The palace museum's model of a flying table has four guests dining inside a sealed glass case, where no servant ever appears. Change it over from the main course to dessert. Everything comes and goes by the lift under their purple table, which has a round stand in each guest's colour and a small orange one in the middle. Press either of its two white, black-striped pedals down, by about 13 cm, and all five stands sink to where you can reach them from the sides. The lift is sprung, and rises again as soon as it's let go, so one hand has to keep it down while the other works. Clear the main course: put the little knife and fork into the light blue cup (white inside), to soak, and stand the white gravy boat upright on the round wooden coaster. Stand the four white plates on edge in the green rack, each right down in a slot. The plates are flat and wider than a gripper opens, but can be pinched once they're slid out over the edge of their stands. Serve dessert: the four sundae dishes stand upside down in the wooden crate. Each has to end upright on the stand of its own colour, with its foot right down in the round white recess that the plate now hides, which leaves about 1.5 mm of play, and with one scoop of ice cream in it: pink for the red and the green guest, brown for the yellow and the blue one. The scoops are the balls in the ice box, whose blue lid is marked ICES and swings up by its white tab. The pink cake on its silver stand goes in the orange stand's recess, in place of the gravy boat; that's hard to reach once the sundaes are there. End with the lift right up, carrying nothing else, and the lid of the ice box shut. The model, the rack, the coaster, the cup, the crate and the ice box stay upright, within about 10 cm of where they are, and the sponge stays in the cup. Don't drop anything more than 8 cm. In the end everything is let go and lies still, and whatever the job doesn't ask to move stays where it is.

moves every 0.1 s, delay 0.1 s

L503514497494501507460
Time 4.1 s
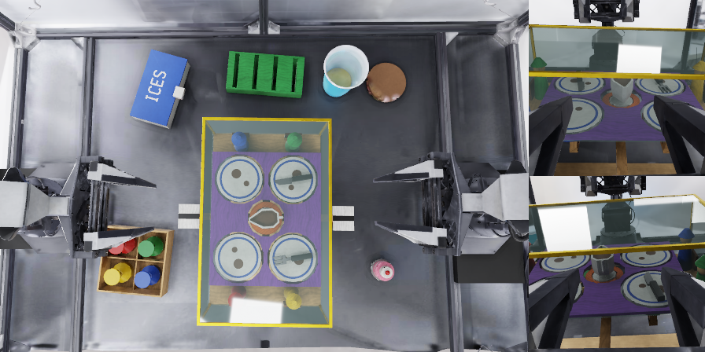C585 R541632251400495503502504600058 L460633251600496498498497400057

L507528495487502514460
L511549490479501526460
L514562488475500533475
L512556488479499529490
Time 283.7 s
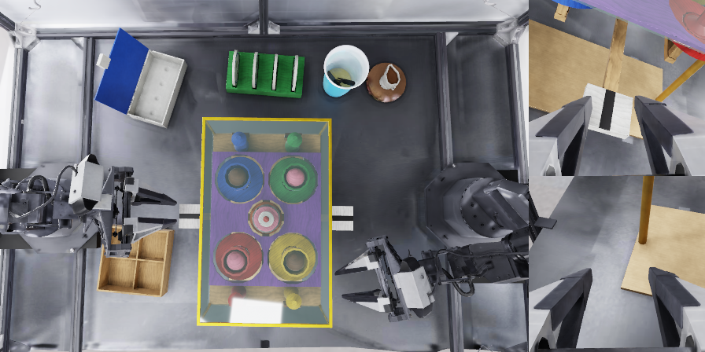C585 R536680211411538476474500597040 L459661250589546498514468406035

L474501571525493531500
L470503571523496535500
L467503569516500538500
L465503566511502539500
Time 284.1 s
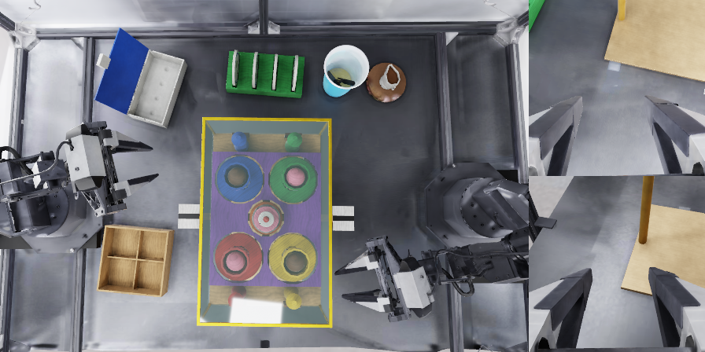C585 R536680211411538476474500597040 L449661274567571522523508403044

L463502565505506538500
L462501563500509536500
L461500563494511532500
L461500563491512528500
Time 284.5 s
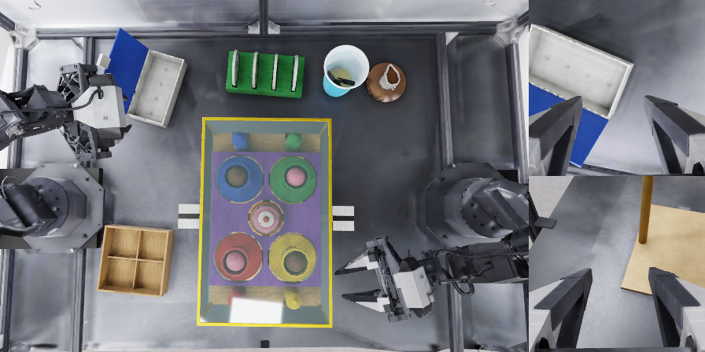C585 R536680211411538476474500597040 L436662298531592524505524403044

L460501562487515522500
L460502562485517519500
L466508552486515512500
L474513542488513508500
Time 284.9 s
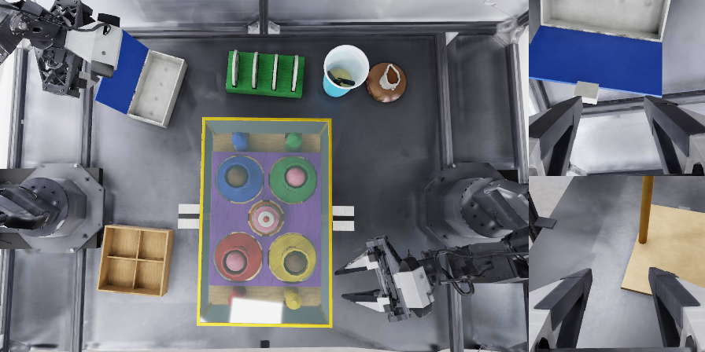C585 R536680211411538476474500597040 L422663320506600507480509402044

L486518524493508504500
L496521510497503501500
L502513502
L503508498
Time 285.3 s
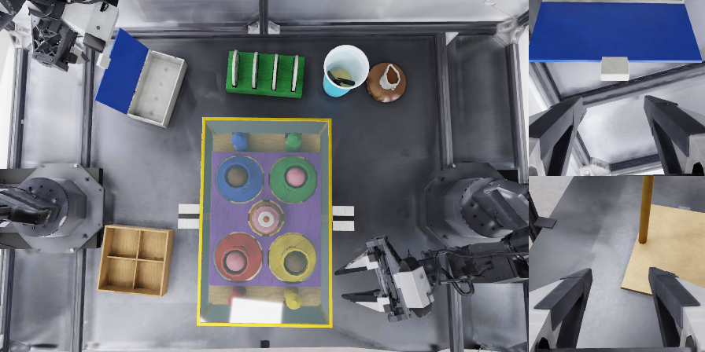C585 R536680211411538476474500597040 L417669329501600500472501404044

L502503497
L502502497
L502502497
L502502497
L501501497
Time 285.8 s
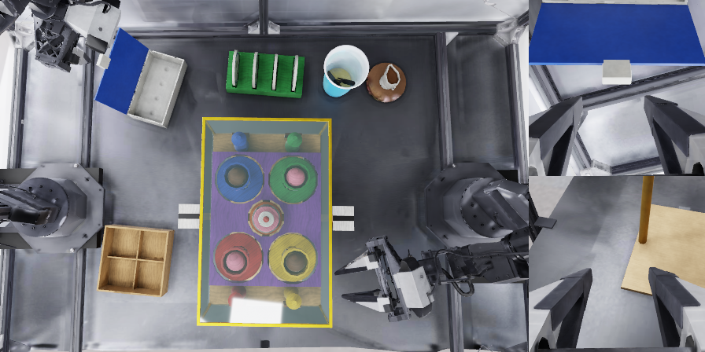C585 R536680211411538476474500597040 L417670329501600500472501404044

L501501498
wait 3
L499510499
L498521499500501500500
L497527500
L497527500500501500500
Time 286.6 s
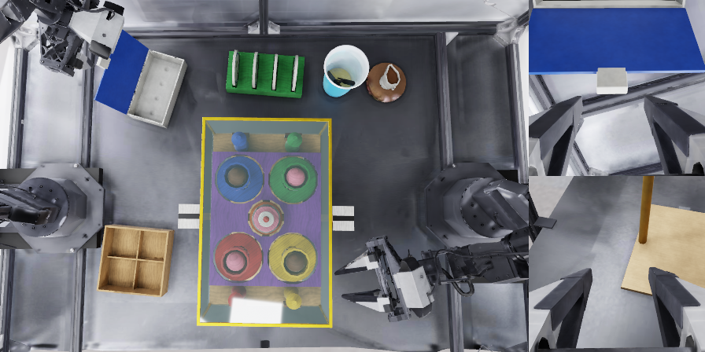C585 R536680211411538476474500597040 L417674328501600499470499405044

L498524501
L498521501
L498513501
L498505502
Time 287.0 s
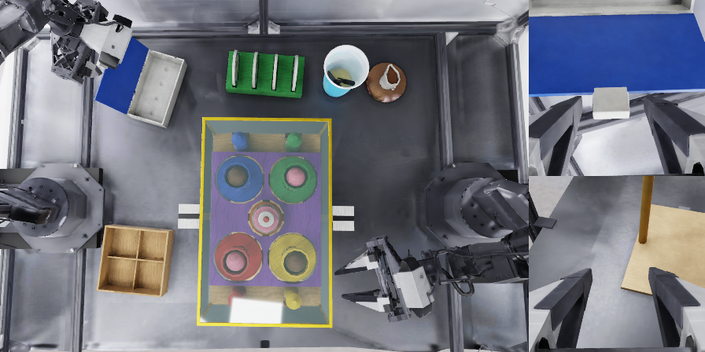C585 R536680211411538476474500597040 L417683328501600499469499405044

L498501502501499499495
L498500502501499499495
L498500501500499500495
L497500500500499500495
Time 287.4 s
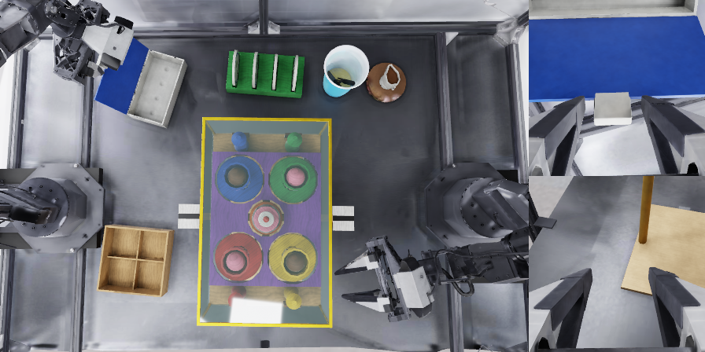C585 R536680211411538476474500597040 L417683328502600499469500405039

L498500501500499500495
L498499501500499500495
L498500500500500500495
L499500500500500500495
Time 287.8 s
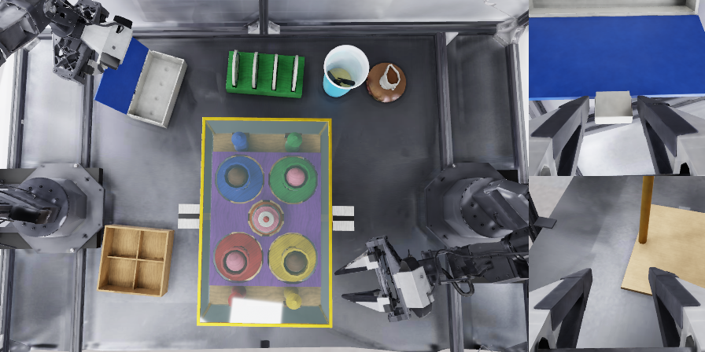C585 R536680211411538476474500597040 L417683328502600499469500405033

L500499500500500500495
L501499500500500500495
L501499500500500500495
L501500500500500500495
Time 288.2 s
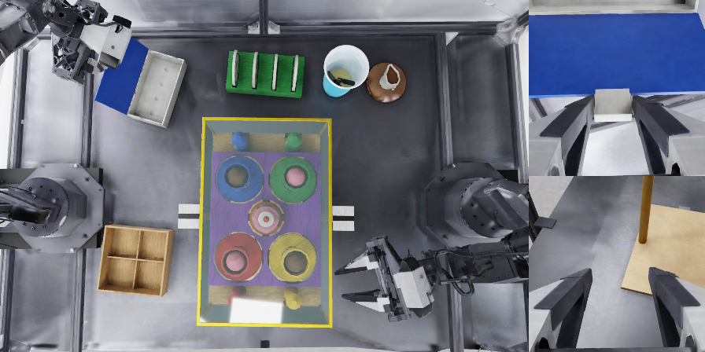C585 R536680211411538476474500597040 L416684328502600499470499405026

L501500500500500500495
L501499500500500500495
L501499500500500500508
hold
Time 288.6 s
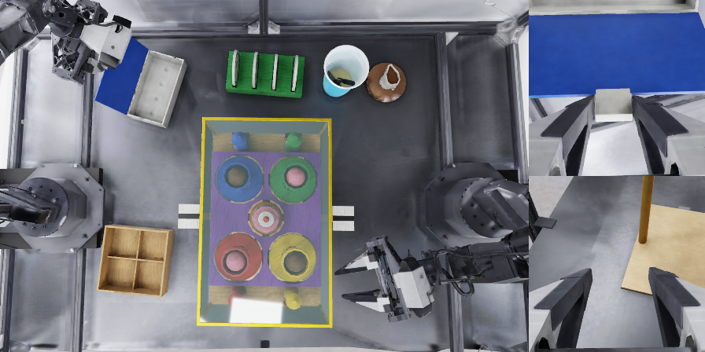C585 R536680211411538476474500597040 L416684328502600499470499405026

hold
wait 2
L512494498501500501500
L523489494501500503500
L537490491502501504500
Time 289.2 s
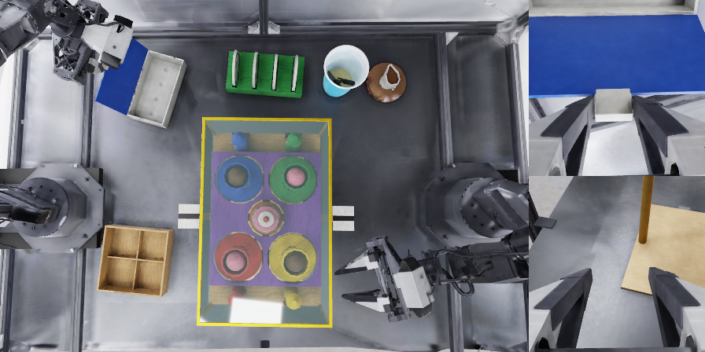C585 R536680211411538476474500597040 L418683327500600498471499404026

L544493488502502504500
L547501488503502504500
L546509487502502504500
L544517488502502505500
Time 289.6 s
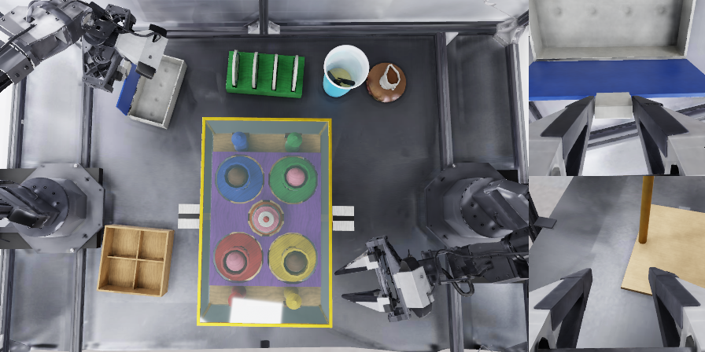C585 R536680211411538476474500597040 L432681323495600501471499404026

L541524489502502505500
L536529491502502504500
L530532492502501504500
L522530495502501503500
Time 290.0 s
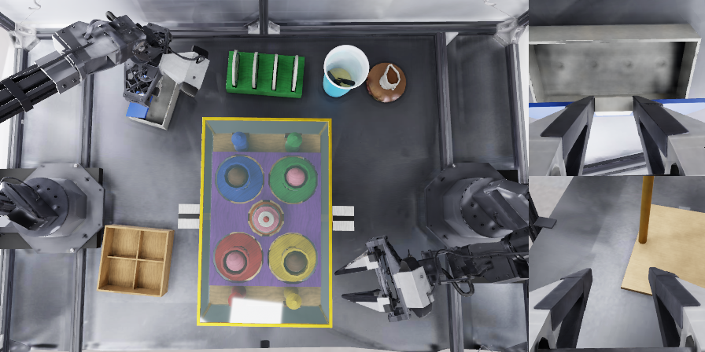C585 R536680211411538476474500597040 L445690318489599502470499405026

L517528497502501503500
L511523499
L509519500502501501500
L507516500501501501500
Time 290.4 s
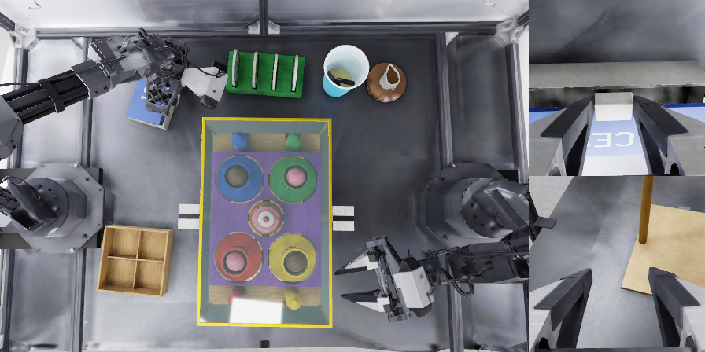C585 R536680211411538476474500597040 L449699317485599503470499405026

L506515499
L505510500
L504504501
L503501501
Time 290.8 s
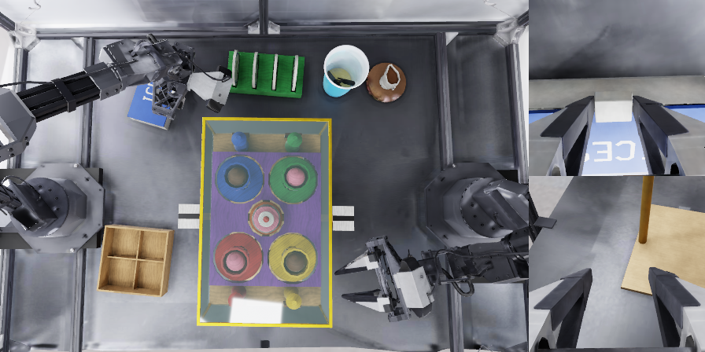C585 R536680211411538476474500597040 L450703317484599503470498405026

L503500501
L503500501
L503500501
L503500500
L502500500
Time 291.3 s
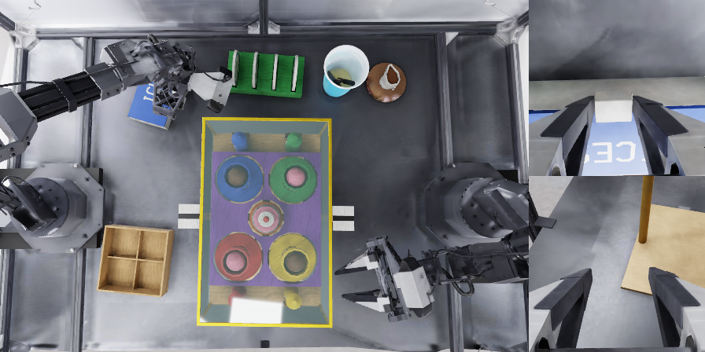C585 R536680211411538476474500597040 L451703317484599504470499405026

hold
hold
hold
hold
L499499500501500501519
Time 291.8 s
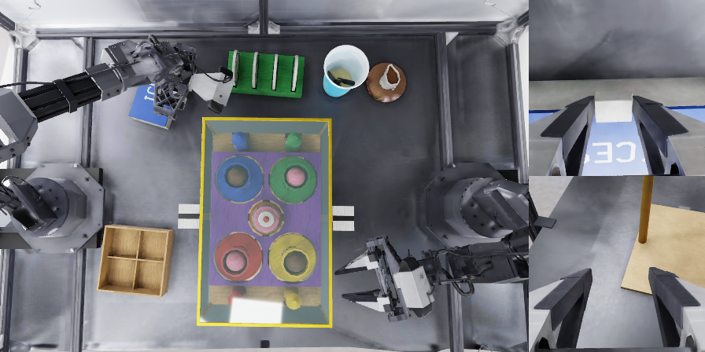C585 R536680211411538476474500597040 L451704317484599504469499405026

L499500500501500501519
L499500499500500501511
hold
hold
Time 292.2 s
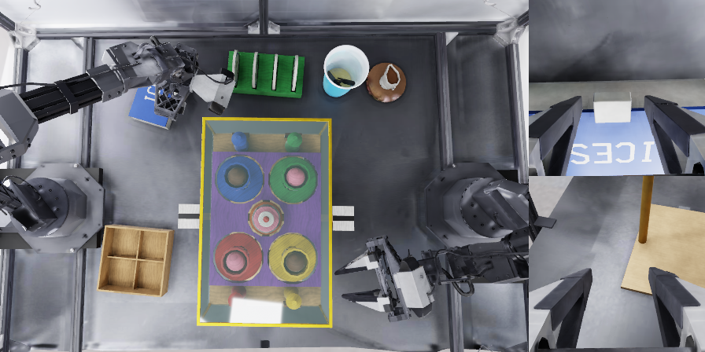C585 R536680211411538476474500597040 L452703316484599505469500405044

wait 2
L501490500
L503479500
L506463500
L510451500
L511445499501500497500
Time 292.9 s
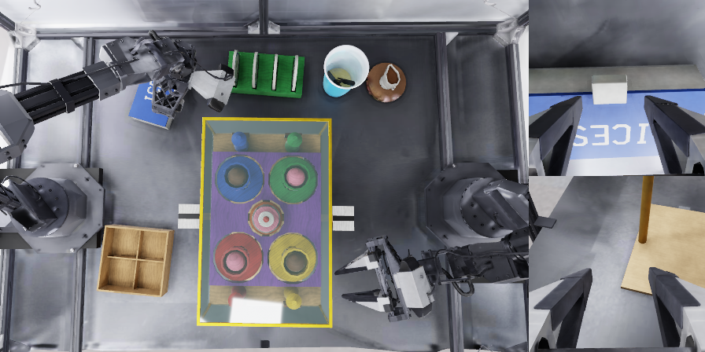C585 R536680211411538476474500597040 L451697316482598504470498405044

L510444498
L508455499
L506465499
L505479499
